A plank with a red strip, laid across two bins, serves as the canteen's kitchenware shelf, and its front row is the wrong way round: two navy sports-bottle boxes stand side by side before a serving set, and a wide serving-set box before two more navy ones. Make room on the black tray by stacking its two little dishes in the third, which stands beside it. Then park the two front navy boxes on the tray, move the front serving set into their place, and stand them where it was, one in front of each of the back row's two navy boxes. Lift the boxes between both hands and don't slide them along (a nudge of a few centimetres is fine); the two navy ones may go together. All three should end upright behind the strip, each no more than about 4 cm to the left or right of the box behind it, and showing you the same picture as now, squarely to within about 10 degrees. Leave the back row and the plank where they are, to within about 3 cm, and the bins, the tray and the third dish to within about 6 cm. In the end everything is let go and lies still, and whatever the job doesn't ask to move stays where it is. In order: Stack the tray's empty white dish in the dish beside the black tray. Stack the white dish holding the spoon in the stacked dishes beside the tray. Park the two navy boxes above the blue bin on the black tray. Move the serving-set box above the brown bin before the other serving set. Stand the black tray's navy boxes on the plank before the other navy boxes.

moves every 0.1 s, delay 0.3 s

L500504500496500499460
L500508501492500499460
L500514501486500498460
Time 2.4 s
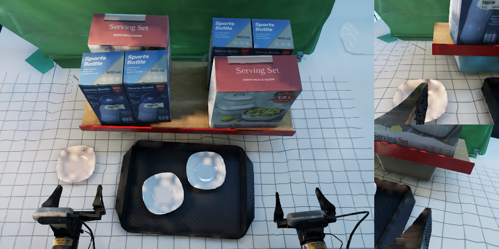C564 R577702297498526597598479507100 L429698302501520598600498499100

L501517502481500497460
L501519501478499497471
L501520500477499497488
L502521499477499497500
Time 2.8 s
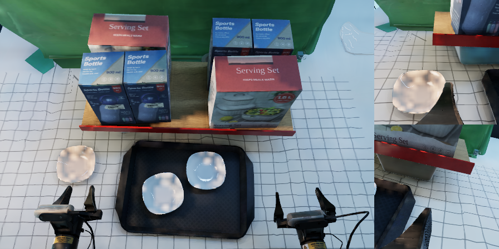C564 R577702297498526597598479507100 L429701302501530595600497500045

L502521498476499496500
L505520497476501497500
L509520496477503498500
L514518495479508501500
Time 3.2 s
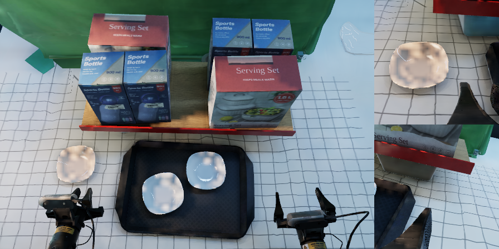C564 R577702297498526597598479507100 L429709302501554584600496502024

L519516495481512503500
L521513495484515506500
L522511495486517508500
L522509494488518510500
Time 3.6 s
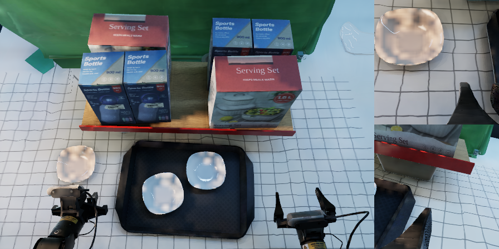C564 R577702297498526597598479507100 L433715300505574567600495498024

L521507494490518511500
L521506495493518512500
L521505496494518512500
L522504496496519513500
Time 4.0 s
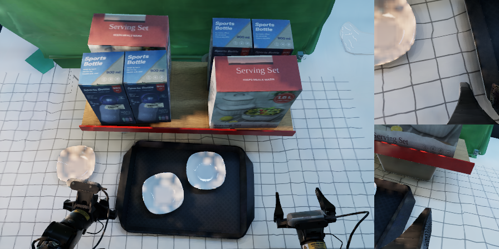C564 R577702297498526597598479507100 L440719298511584553597502478024

L522503497497519514500
L522502497499518514500
L522502497500518515500
L524501497502518515500
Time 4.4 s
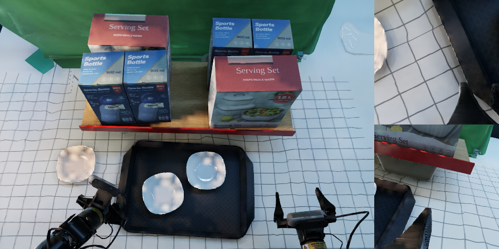C564 R577702297498526597598479507100 L449722296510589545587514453024

L525500497504518515500
L527499497506517514500
L529498496507517513500
L531497494509518511500
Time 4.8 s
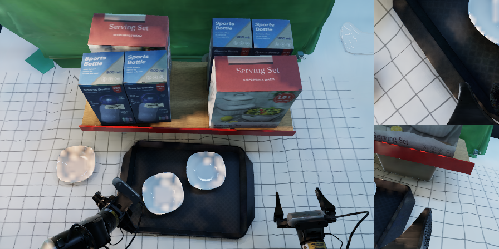C564 R577702297498526597598479507100 L456722294506590544573526437024

L532497493510518510500
L534497490512518509500
L534497489512517507500
L524498492510512505500
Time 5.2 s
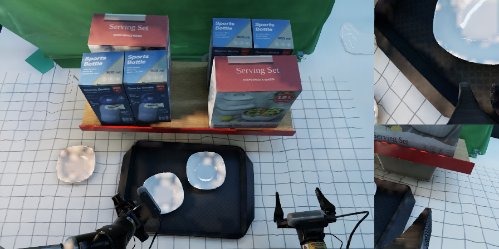C564 R577702297498526597598479507100 L466722291505587549553539425024

L520500493508509503500
L517502493508507502500
L516503493507507502500
L514502495506506501500
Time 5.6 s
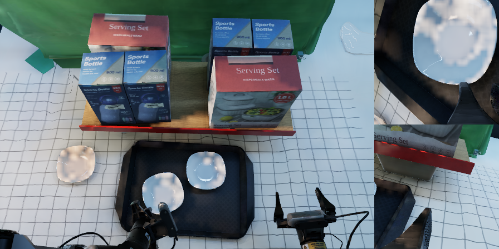C564 R577702297498526597598479507100 L476723287508582557535551421024

L512502496506505501500
L509500498504503501500
L508500498504503501500
L507500498504503501500
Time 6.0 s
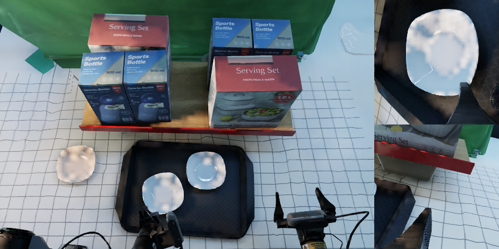C564 R577702297498526597598479507100 L480725284512579561527556422024

L508501497504503500500
L508501497504503500500
L507501498504502500500
L505500500503501500500
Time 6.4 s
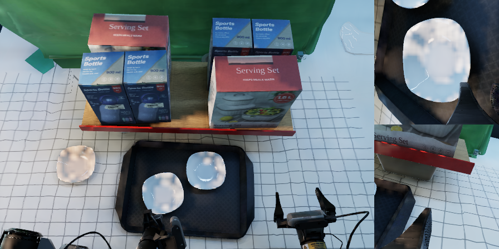C564 R577702297498526597598479507100 L483725283514577562524558422024

L503499501
L502499501
L502499501
L502499501
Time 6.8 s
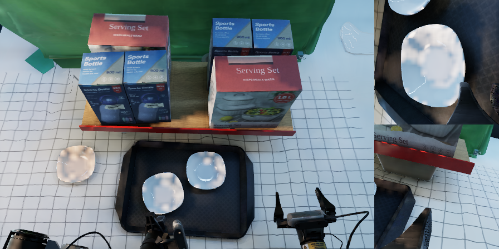C564 R577702297498526597598479507100 L484726282516576563522560423024

L502498501
L501498501
hold
hold
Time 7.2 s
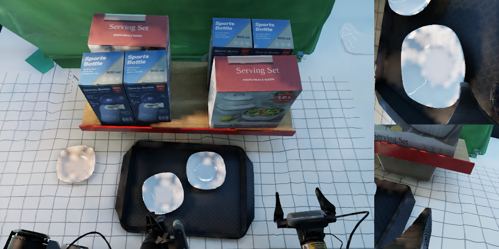C564 R577702297498526597598479507100 L485726282516575564522560423024

hold
hold
hold
L502506507
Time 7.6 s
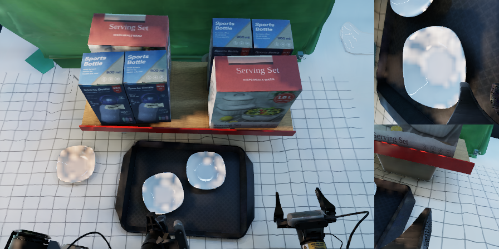C564 R577702297498526597598479507100 L485726282516575565522561424024

L504512514
L504512513
L503513512
L501514511
L500514510
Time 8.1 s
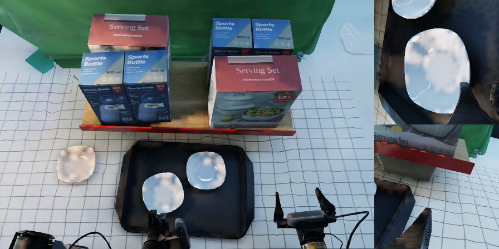C564 R577702297498526597598479507100 L486727285515574566522562425024

L499513509
L498510505
L497510504
L497510504
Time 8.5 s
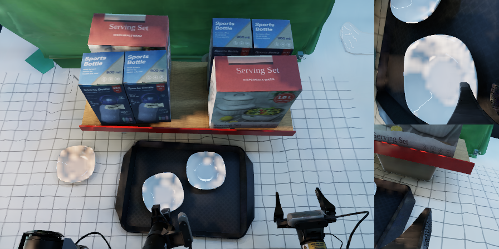C564 R577702297498526597598479507100 L488730289516574566522562425024

L497511505
L497511505
L496510504
L496508502
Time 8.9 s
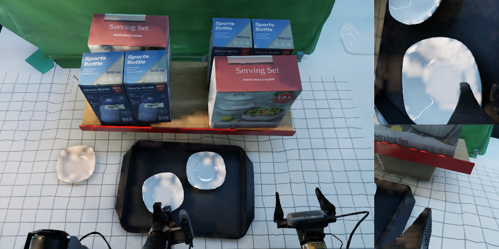C564 R577702297498526597598479507100 L488732291517574566522562425024

L495506500
L495506499
L495505499
L495505499
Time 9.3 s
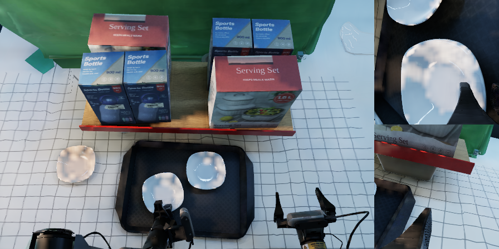C564 R577702297498526597598479507100 L489734292517574566522562425024

L496504499
L498502499
L499501500
hold
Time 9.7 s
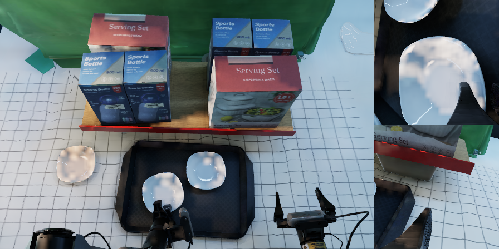C564 R577702297498526597598479507100 L488735292516574565522561424024

hold
hold
L500500500500499500476
L500500500500499500476
L500500500500499500491
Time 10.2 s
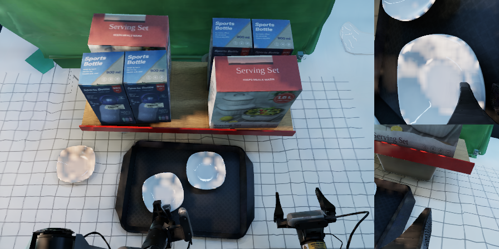C564 R577702297498526597598479507100 L488735292516575564522561424024

hold
hold
hold
L502492499500498500496
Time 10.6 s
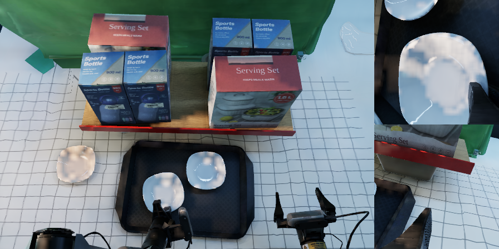C564 R577702297498526597598479507100 L487735292516574565522562424005

L503482500500496500496
L502469503500490501496
L501458506501484500496
L491459511501480500497
L480464516502478500497
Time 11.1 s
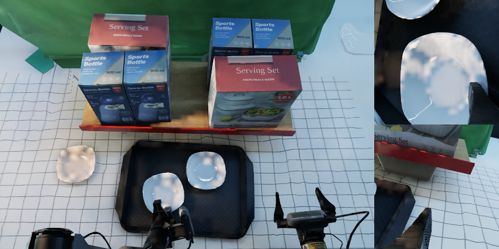C564 R577702297498526597598479507100 L488733292513575564525561424005

L468476521502478500497
L462484523503478500497
L471488518503485500497
L469490518502485500497
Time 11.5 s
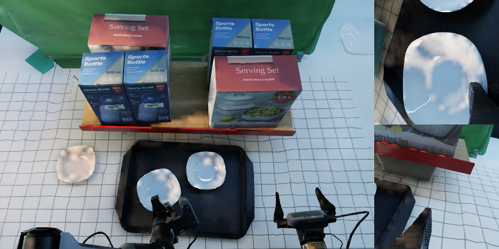C564 R577702297498526597598479507100 L486724294499576565540560430004

L463491520502483500497
L467492517502486500497
L465492517502485501497
L462492519502483501497
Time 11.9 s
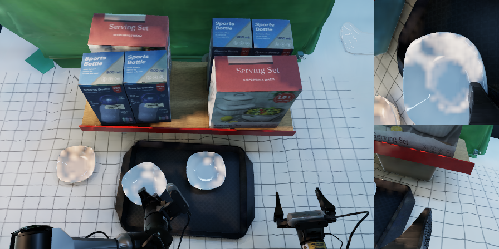C564 R577702297498526597598479507100 L477722301487576563552559439004

L467492516502485501497
L464492517503485501497
L461492519503484501497
L466492517502485501497
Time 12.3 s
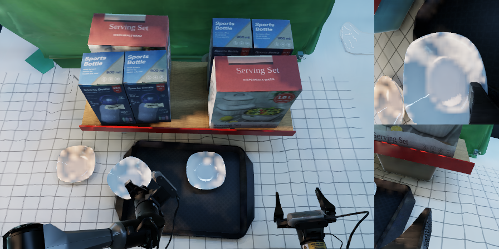C564 R577702297498526597598479507100 L467722307477577560562559449004

L465492518502485501497
L463492520502485501497
L468492518502487500497
L469492519502487500497
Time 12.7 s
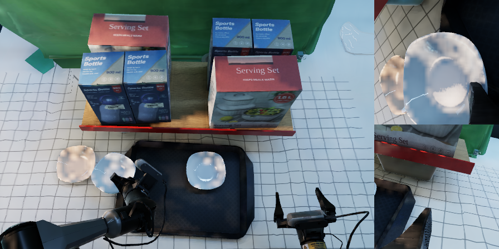C564 R577702297498526597598479507100 L456722312466576555570560460004

L468492522502487500497
L472492521502489500497
L469493521502488501497
L467493522502487502497
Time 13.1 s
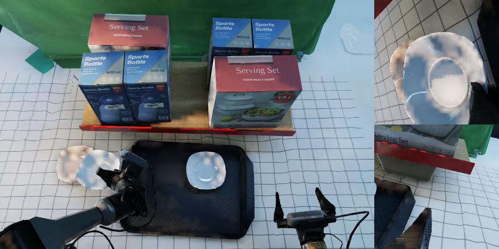C564 R577702297498526597598479507100 L445722317457577548576559474004

L470493521502488502497
L470496521502488502497
L472498520501489502497
L475499519501490501497
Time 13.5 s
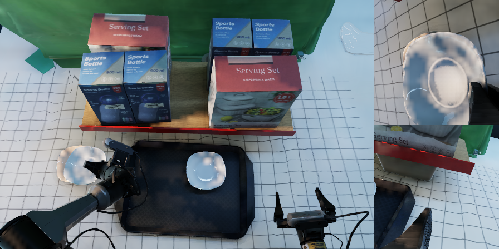C564 R577702297498526597598479507100 L434722323450577540580559487004

L483497515502493501497
L490500511502495502497
L494504509502496502497
L495505509502496502497
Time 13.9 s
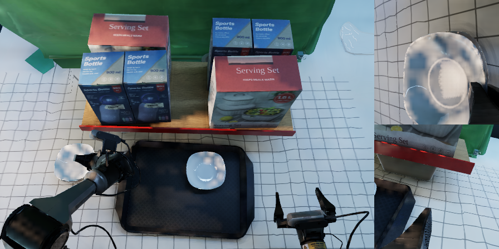C564 R577702297498526597598479507100 L426723328444577531581559499004

L496503509502496501497
L496499508503497501497
L497499506503499501497
L498500505
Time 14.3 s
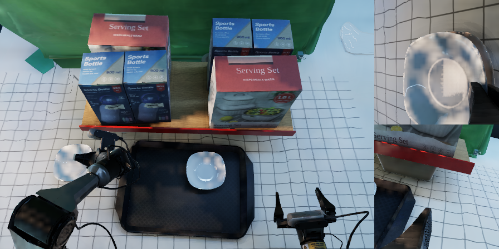C564 R577702297498526597598479507100 L424727330442577528580559502004

L498502505
L497502504
L497500502
L496498501
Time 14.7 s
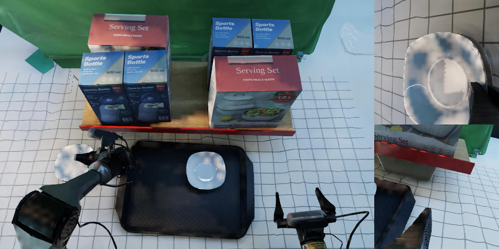C564 R577702297498526597598479507100 L424729331443577527581559505004

L496496501
L496495501
L496495501
L496495501
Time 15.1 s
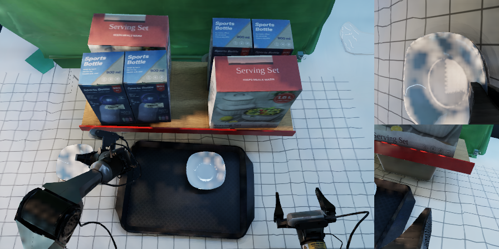C564 R577702297498526597598479507100 L424730331443577528581558505004

L497496500
L497496500
L498497499
L498497499
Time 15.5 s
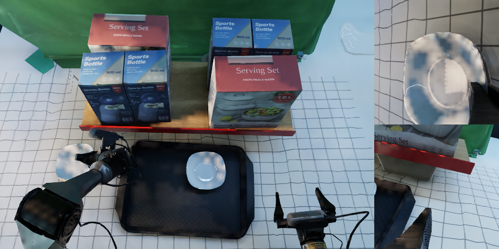C564 R577702297498526597598479507100 L424730332442577529581559505004

L499498499
L499498500
hold
hold
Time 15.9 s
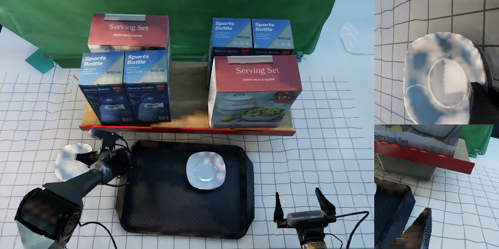C564 R577702297498526597598479507100 L423730332442576529580560505004

hold
hold
hold
L500500500500499500521
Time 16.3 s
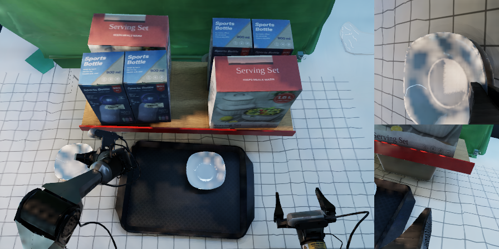C564 R577702297498526597598479507100 L423729332441576529580560505004

L500500500500500500521
L501500500500500500513
hold
hold
hold
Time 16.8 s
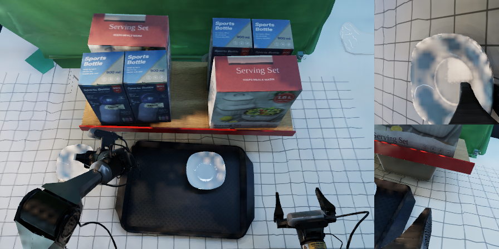C564 R577702297498526597598480507100 L423729332441576528580560505023

L508496501
L516491502
L521478502
L525468502
L532466497499507499500
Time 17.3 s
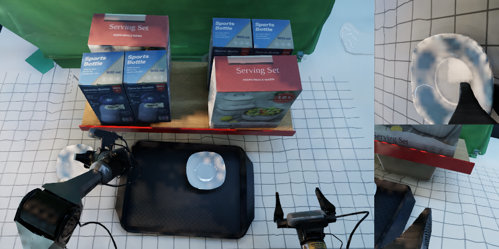C564 R577702297498526597598480507100 L424729332441575528579561506024

L538468491499514499500
L543482487499519499500
L545493486499521499500
L533501489498515500500
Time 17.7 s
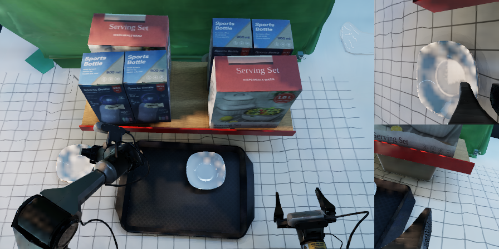C564 R577702297498526597598480507100 L431719332441575531579561504024

L532504488498516500500
L536504487499519500500
L530503489499516500500
L533503490499517500500
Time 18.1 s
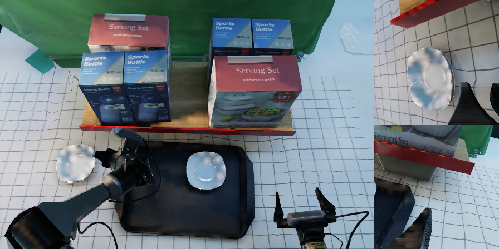C564 R577702297498526597598480507100 L445715328449575542578561487024

L538503489499520499500
L532504491499517499500
L535504490500518499500
L539504489500520499500
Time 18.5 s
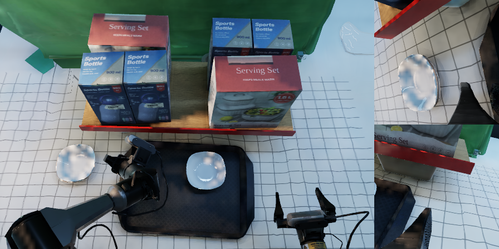C564 R577702297498526597598480507100 L453715324455575549575561476024

L532503491500517499500
L534504489499518499500
L538504487499521500500
L532504489499517500500
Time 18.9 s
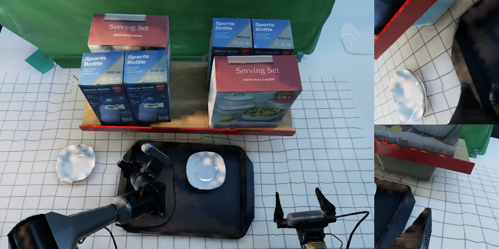C564 R577702297498526597598480507100 L463715320465575557570561462024

L535504489499518500500
L539504487499520500500
L534504489499517500500
L537505488499519500500
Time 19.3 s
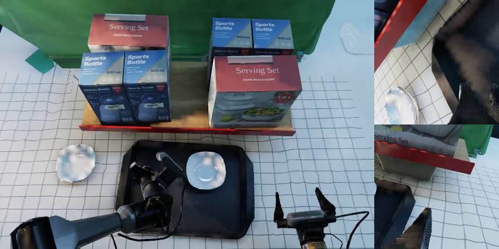C564 R577702297498526597598480507100 L473715316476575562561561450024

L542505487499521500500
L537505490499518500500
L540505489499519500500
L543505486500521500500
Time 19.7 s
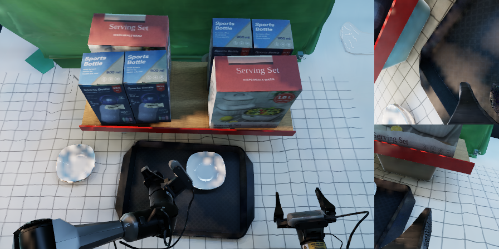C564 R577702297498526597598480507100 L481715313486575565553561441024

L536505488499517500500
L539505487499519499500
L543505485499521500500
L537505487499517500500
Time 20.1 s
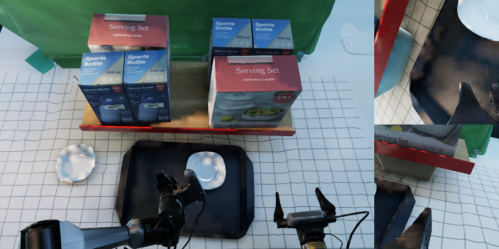C564 R577702297498526597598480507100 L492716309498574567540562432024

L536508487499518500500
L534510488499519500500
L531510488499518500500
L527513489499517500500
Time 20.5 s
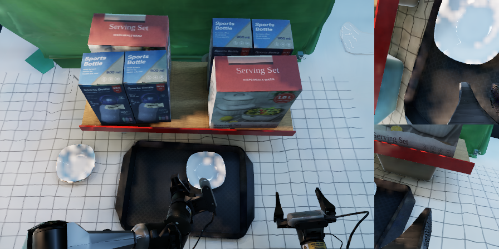C564 R577702297498526597598480507100 L501717306510575566528561426024

L522515490499516500500
L518517491499515500500
L515518491499513501500
L511515492499510501500
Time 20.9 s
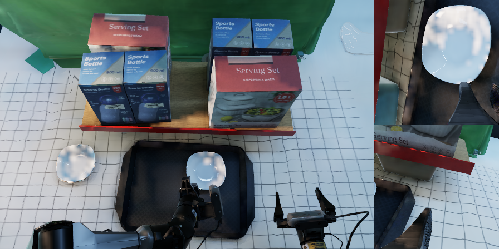C564 R577702297498526597598480507100 L509718304520574564517562423024

L508515494498507500500
L506515495498506500500
L505517495498507500500
L504517495498507501500
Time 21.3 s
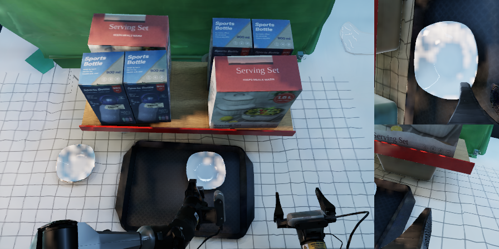C564 R577702297498526597598480507100 L512721302528574562507562422024

L503514495498505501500
L503511495498503501500
L502509496498502501500
L502509496497502501500
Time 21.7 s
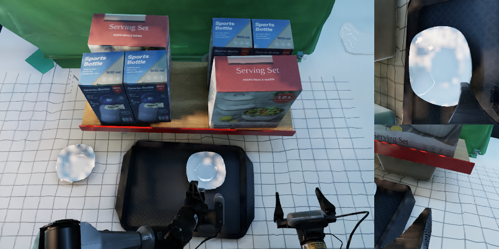C564 R577702297498526597598480507100 L513724302532574560503562422024

L502509496497502501500
L502508496498502501500
L501507496
L500504498
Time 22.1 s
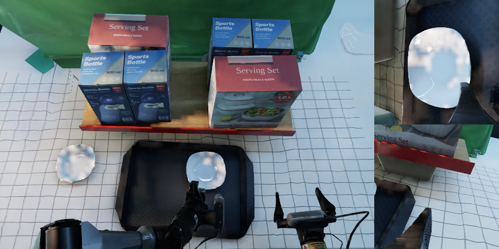C564 R577702297498526597598480507100 L513724302532574560502562422024

L500502499
hold
hold
hold
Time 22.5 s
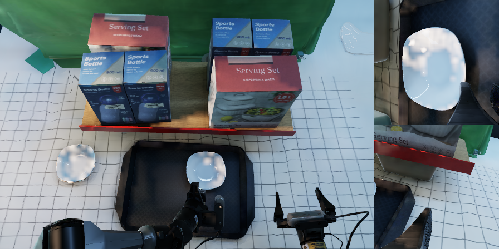C564 R577702297498526597598480507100 L514726301532575558500561421024

L503506507
L506511513
L506509512
L509507513500499498500
L510504513
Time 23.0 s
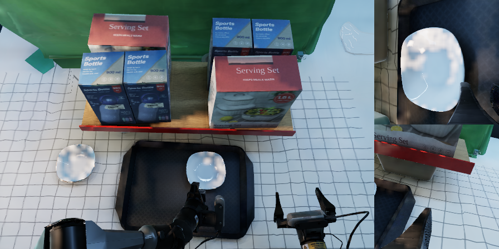C564 R577702297498526597598480507100 L514729302531576558499561421024

L511504512
L510503510
L508500508
L508500506
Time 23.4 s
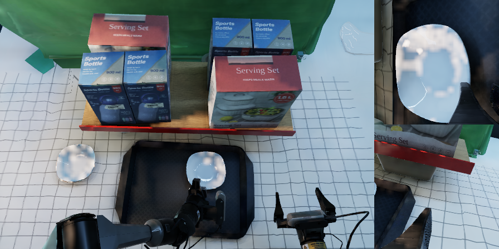C564 R577702297498526597598480507100 L515732305531576557500560420024

L508500506
L508501507
L508501508
L507500507
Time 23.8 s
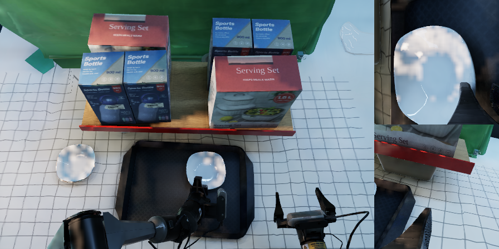C564 R577702297498526597598480507100 L516735307531576557500560420024

L506498505
L506496503
L506496502
L505496502
